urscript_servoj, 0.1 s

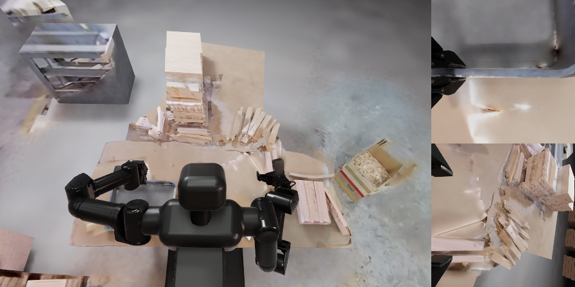R joints 27 -9 -25 -151 11 70 51, 354 -333 230, 77 22 -60, 27 -96 -1, 107. L joints 133 107 95 -112 177 -39 56, 340 375 55, -3 0 -100, 100 -1 -3, 13. Camera -198 -33 1376, 53 -2 -85, 1 -100 2
servoj([0.4654, -0.1581, -0.4428, -2.6442, 0.1957, 1.2145, 0.8843]) # right
rq_move(0) # right
servoj([2.3235, 1.8685, 1.6628, -1.9563, 3.0963, -0.6871, 0.9726]) # left
rq_move(225) # left

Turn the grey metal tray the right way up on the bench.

servoj([2.4136, 1.8921, 1.7487, -1.9151, 3.0662, -0.6685, 0.9972]) # left
rq_move(255) # left
